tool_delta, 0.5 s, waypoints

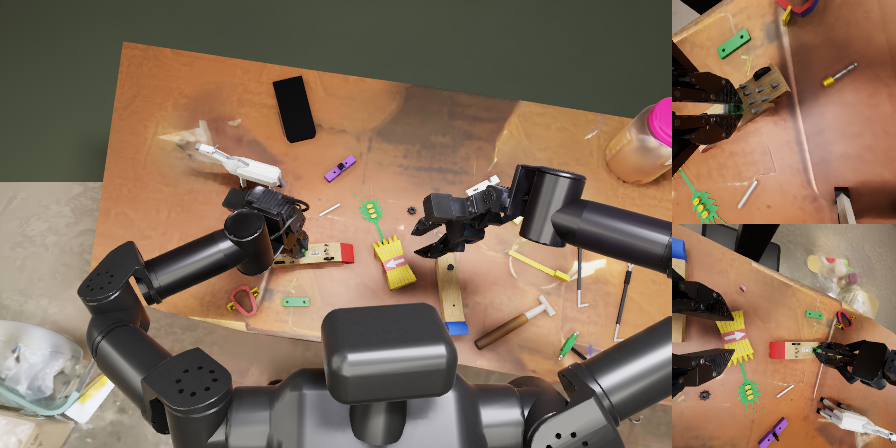R 190 1122 344, -49 87 -4, -9 0 100, 35. L -72 1252 365, 19 98 -9, 43 0 90, 11. Camera 1315, 1 95 32, 100 -1 0

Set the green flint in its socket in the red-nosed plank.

R500500500500502501501 L502499502500500500489
